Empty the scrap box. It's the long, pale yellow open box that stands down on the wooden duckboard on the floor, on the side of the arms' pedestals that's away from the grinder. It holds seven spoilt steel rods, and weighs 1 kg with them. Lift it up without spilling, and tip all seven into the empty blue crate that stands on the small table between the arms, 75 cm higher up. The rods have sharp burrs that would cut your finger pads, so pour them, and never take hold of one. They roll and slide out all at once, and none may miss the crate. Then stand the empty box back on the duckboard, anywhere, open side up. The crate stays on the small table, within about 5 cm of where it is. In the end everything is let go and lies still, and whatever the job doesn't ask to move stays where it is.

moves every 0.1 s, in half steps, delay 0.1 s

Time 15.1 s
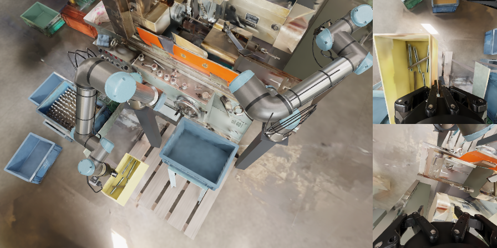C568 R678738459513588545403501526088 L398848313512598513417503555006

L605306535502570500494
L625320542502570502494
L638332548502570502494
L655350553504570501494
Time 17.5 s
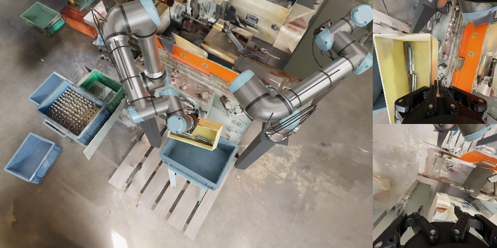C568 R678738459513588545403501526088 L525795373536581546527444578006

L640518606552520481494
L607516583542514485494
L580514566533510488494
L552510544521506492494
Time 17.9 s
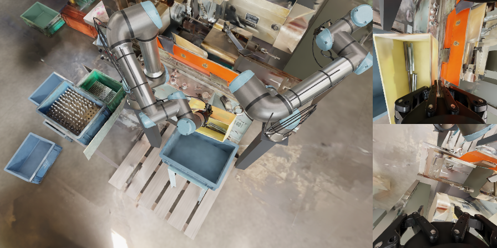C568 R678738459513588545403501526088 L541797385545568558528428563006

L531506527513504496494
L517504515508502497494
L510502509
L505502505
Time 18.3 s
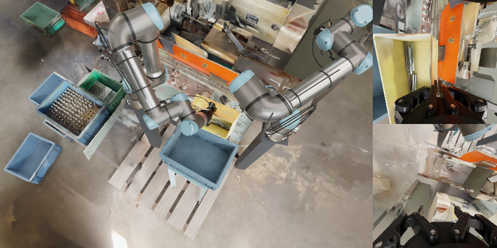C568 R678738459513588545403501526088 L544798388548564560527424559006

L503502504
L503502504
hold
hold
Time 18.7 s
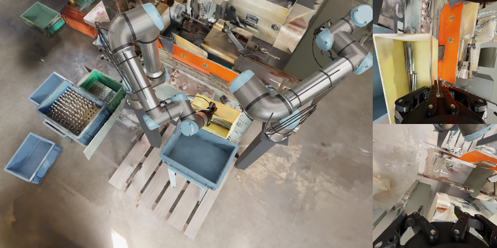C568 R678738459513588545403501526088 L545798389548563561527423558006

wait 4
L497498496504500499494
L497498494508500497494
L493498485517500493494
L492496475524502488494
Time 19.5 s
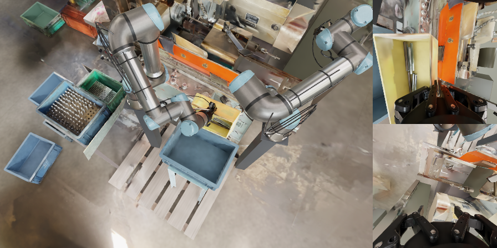C568 R678738459513588545403501526088 L544798389548562562527422556006

L486498464537502482494
L480502455549502478494
L474508443556502472494
L471512436562502469494
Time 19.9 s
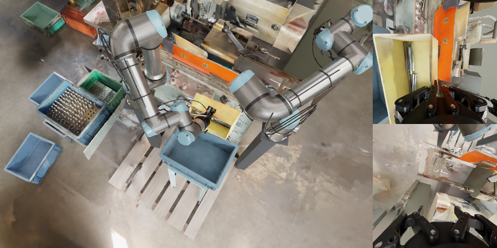C568 R678738459513588545403501526088 L542799385552547571521412543006

L470518430564502469494
L467520426564502469494
L467520424562502469494
L467520426560502472494
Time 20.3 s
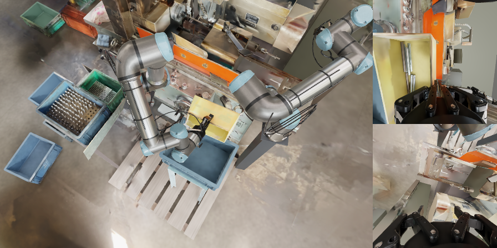C568 R678738459513588545403501526088 L539801377556520580509402518006

L468516428556502472494
L468512432553502475494
L471508436549500476494
L471504438547500478494
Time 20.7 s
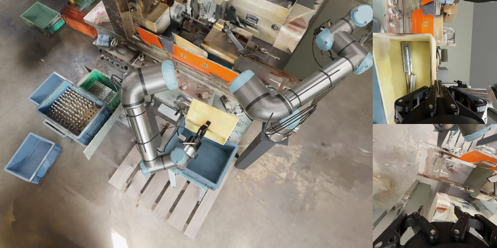C568 R678738459513588545403501526088 L535803369558495582498400495006

L472502442545500478494
L472500442543500479494
L472498444543500481494
L472498444543500481494
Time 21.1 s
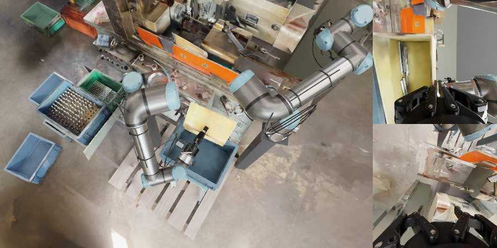C568 R678738459513588545403501526088 L532804362556475579489403477007

L472494444543500481494
L472490444543500481494
L473480446541500481494
L473470448541500481494
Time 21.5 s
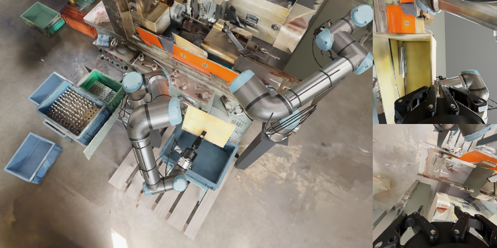C568 R678738459513588545403501526088 L529803355553457573482410460006

L476468455534502484494
L482470463528502487494
L486478474519502491494
L491486483511500494494
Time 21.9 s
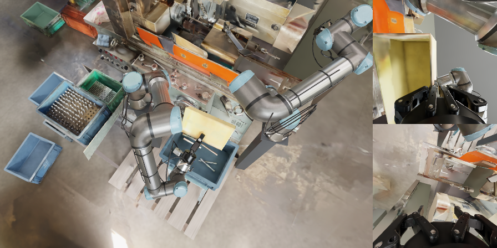C568 R678738459513588545403501526088 L527800351551445566476417449006

L494492491506500497494
L495496495
L497496496
L497498496
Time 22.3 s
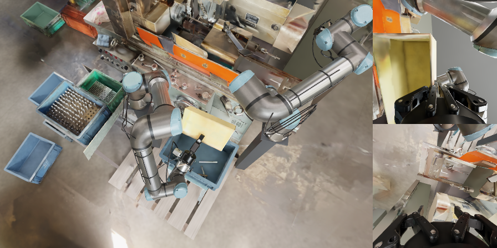C568 R678738459513588545403501526088 L526799350550443565476419447006

hold
hold
hold
hold
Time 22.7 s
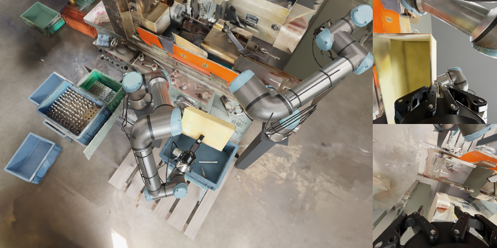C568 R678738459513588545403501526088 L526799349550442565475419447006

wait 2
L501492506496500501494
L502486510490500504494
L503470520479500510494
L503456528470498513494
L502438538455498520494
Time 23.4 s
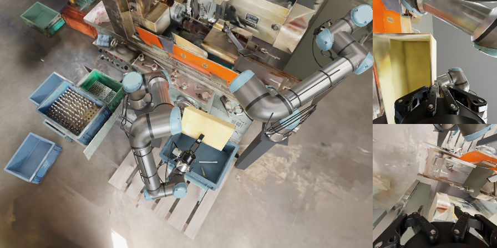C568 R678738459513588545403501526088 L526797350551447567477416451006

L500426547443498526494
L496420549434498531494
L490420550427498535494
L481426546423496535494
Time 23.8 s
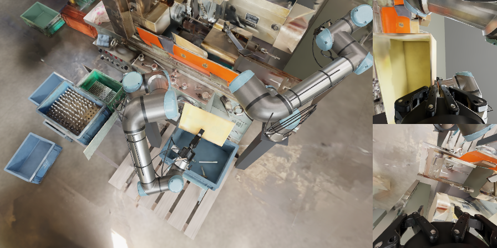C568 R678738459513588545403501526088 L526788356554470578487405472006

L472434539419496536494
L460446527417496536494
L448454517417496536494
L431468501417496534494
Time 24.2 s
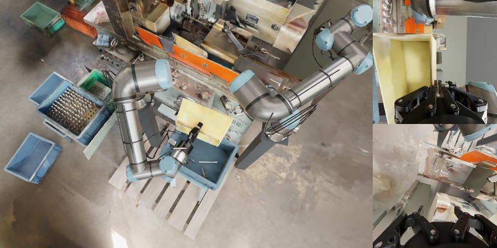C568 R678738459513588545403501526088 L522780360554505584502400505006

L419478489417494534494
L400494470417494534494
L385504454416494532494
L368518437416492532494
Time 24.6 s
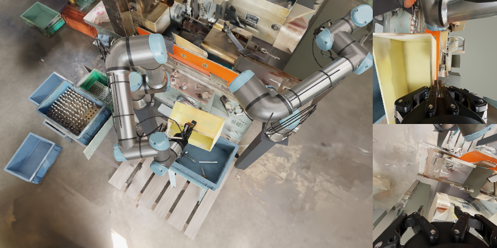C568 R678738459513588545403501526088 L512778359549541577515409539006

L353528423418492530494
L339540409422492529494
L329550401425492527494
L324560394431492524494
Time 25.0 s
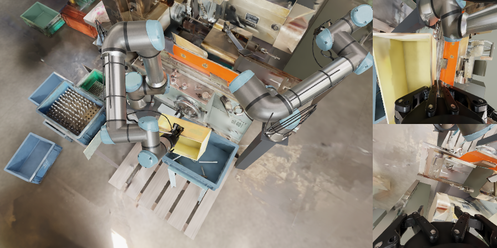C568 R678738459513588545403501526088 L494782349539570560523429567006

L320570392435490523494
L318580395439490520494
L318590397442490518494
L320602405446490517494
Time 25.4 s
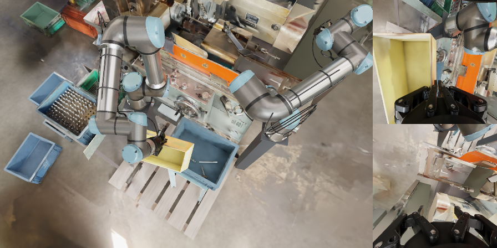C568 R678738459513588545403501526088 L472791336530586540525452584006

L323612410448490515494
L327624422452490514494
L332634429455490512494
L340646440461490511494
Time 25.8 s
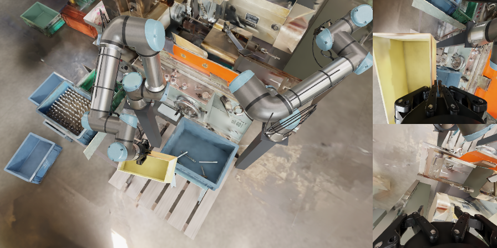C568 R678738459513588545403501526088 L451805325524595522524473593006

L345658449465492510494
L358670461469492507494
L367680472473492507494
L381690481477492506494
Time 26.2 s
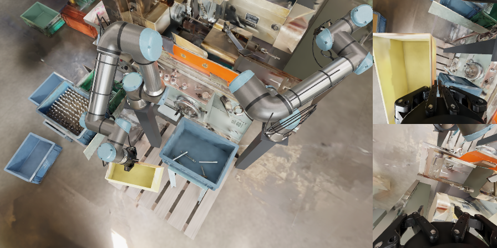C568 R678738459513588545403501526088 L435822320520597510521485597006

L393696490481494505494
L408704497484494503494
L420708505486496502494
L433712511488496502494
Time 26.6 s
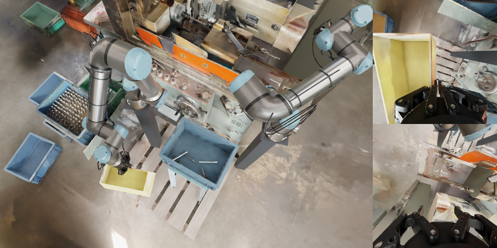C568 R678738459513588545403501526088 L420849317518598502518495598006

L446716515490496502494
L457718521492498501494
L466722524494498501494
L474722529
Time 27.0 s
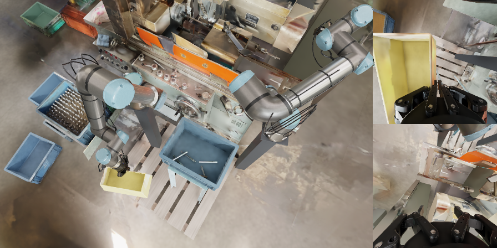C568 R678738459513588545403501526088 L413875319517598498517499598006

L481724530
L485724531
L489724532
L493726534
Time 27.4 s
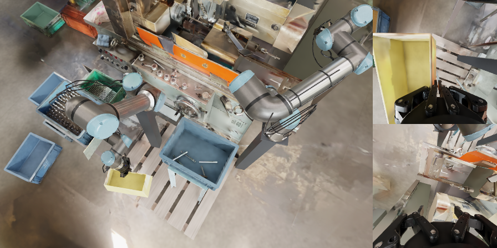C568 R678738459513588545403501526087 L410902322517598498517499599006

L496726535
L498726535
L500726535
L502726536
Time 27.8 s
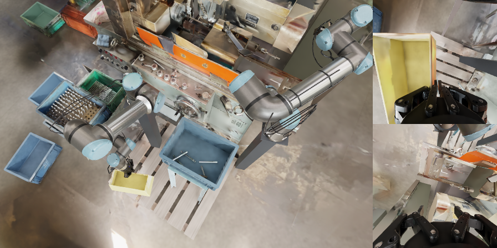C568 R678738459513588545403501526087 L410929326517598498517499599006

L504726536
L506728536
L506728536
L508728535
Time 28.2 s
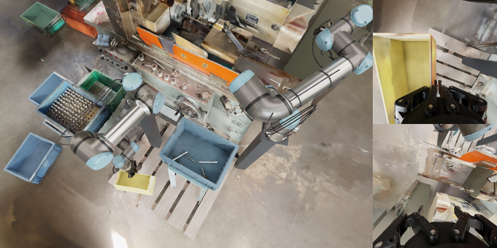C568 R678738459513588545403501526087 L410957331517598498517499599006

L510726533
L510726533
L512726533
L511726531
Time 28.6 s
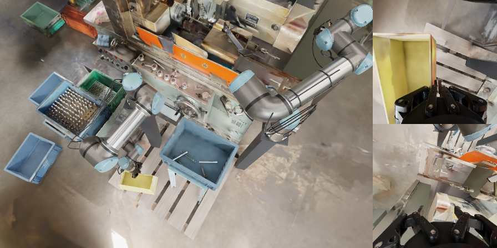C568 R678738459513588545403501526087 L411984334517598497517500599006

L513726530
L513726528
L514724526
L514722522
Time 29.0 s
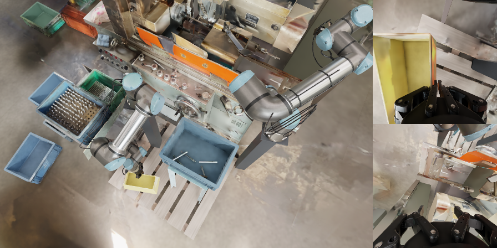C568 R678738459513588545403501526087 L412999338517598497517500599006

L513718518
L511698514
L508678511
L505644507
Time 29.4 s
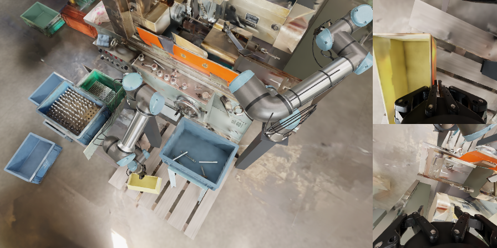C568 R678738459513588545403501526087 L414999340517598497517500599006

L505616505
L503584504
L502562502
L500544500
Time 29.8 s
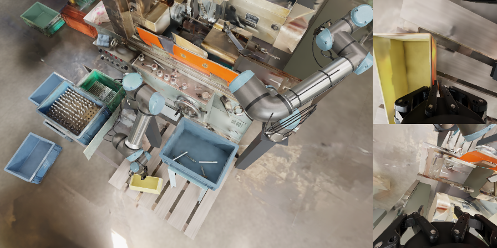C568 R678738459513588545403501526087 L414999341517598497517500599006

L500532498
L500520498
L500512498
L500506498
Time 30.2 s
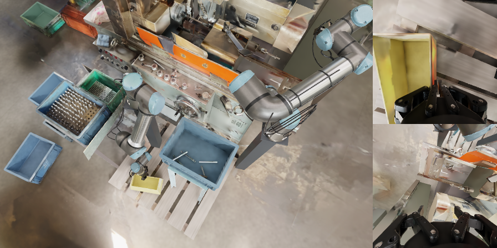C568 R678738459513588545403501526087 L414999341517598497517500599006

hold
hold
hold
hold
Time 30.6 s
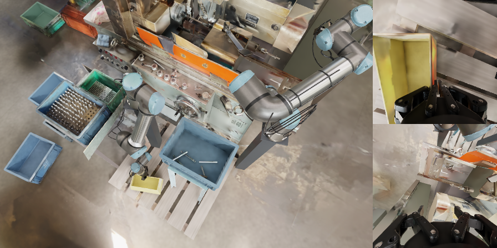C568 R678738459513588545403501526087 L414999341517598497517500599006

L500498498500498500540
L500498500500498500540
L500496500500498500540
L500496500500500500540
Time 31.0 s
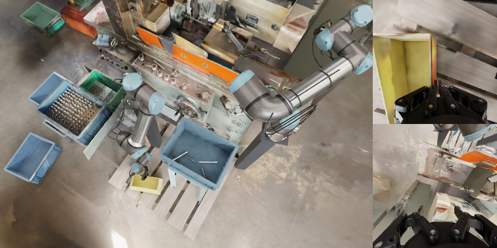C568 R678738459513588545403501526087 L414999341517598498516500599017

L495484497500500500540
L493472497500500500540
L489448498500500500540
L486428498500500500540
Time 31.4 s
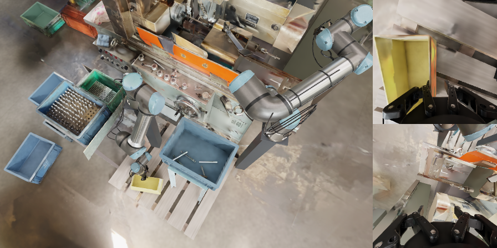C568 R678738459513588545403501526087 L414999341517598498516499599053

L480406501500500500534
L478390502500500500520
L478388502500500500506
L478392502
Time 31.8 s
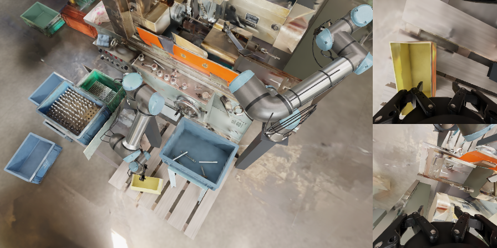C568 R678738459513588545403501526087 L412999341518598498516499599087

L482412501
L486434500
L490458500
L492474499
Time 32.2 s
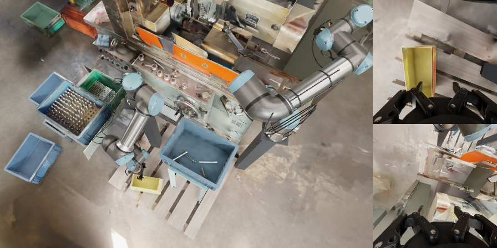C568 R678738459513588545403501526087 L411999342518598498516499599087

L494486499
L496492499
L496496499
L496498499
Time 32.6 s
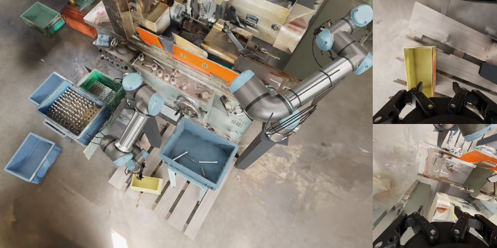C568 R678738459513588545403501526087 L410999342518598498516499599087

hold
hold
hold
hold
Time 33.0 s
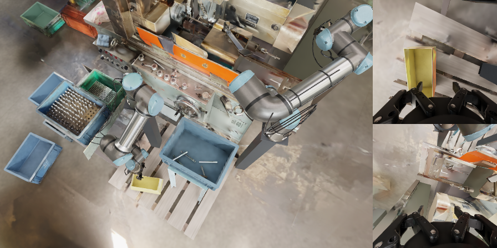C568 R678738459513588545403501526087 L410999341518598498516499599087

hold
hold
hold
hold
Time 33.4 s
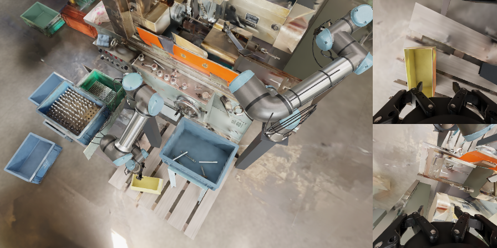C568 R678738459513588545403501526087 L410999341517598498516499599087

hold
hold
hold
hold
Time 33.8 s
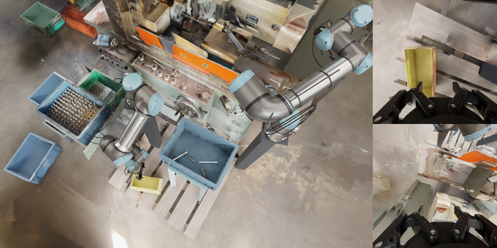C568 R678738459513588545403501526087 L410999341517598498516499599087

done
